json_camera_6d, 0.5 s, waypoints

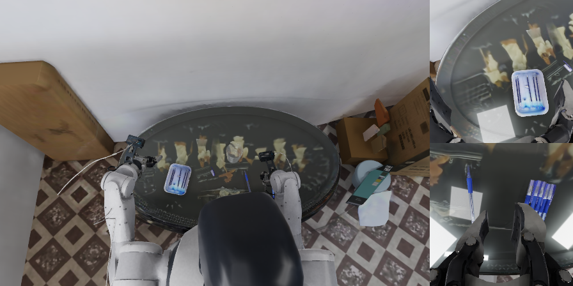R 252 150 1295, -12 -4 99, 98 -17 11, 27. L -293 40 1170, 24 -46 85, 96 25 -14, 126. Camera 1379, 2 -41 -91
{"right": {"position": [0.252, 0.150, 1.295], "rotation": [-0.165, -0.985, -0.058, 0.979, -0.171, 0.109], "gripper": 0.027}, "left": {"position": [-0.293, 0.040, 1.170], "rotation": [0.146, -0.853, -0.502, 0.959, 0.247, -0.140], "gripper": 0.126}}

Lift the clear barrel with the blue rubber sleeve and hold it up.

{"right": {"position": [0.181, 0.202, 1.379], "rotation": [-0.184, -0.954, 0.237, 0.982, -0.167, 0.089], "gripper": 0.026}, "left": {"position": [-0.293, 0.040, 1.170], "rotation": [0.146, -0.853, -0.502, 0.959, 0.247, -0.140], "gripper": 0.126}}
